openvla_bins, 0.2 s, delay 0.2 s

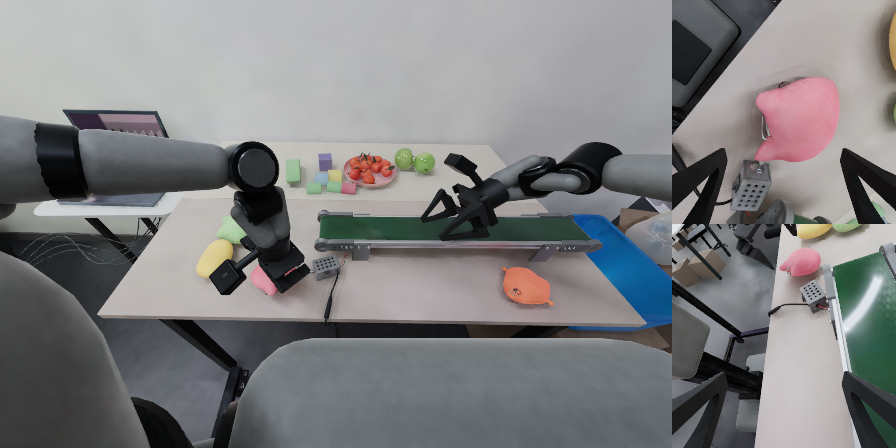R 202 4 483, -83 53 17, -5 -38 92, 89. L -125 94 497, -16 57 81, -68 -66 33, 89. Base. Camera 515, 0 -70 -72

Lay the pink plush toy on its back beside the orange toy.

128 128 128 128 128 128 255 129 126 126 131 127 130 254 128 128 128
